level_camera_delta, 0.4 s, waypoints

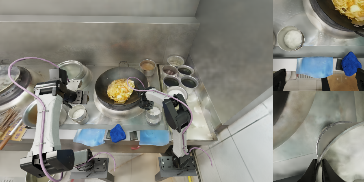R 84 794 498, 13 97 22, 97 -7 -24, 6. L -316 551 398, 1 89 46, 100 -1 -1, 90. Camera 917, 0 77 64, 100 -1 0

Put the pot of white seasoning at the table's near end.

R501473505505500500494 L500500500
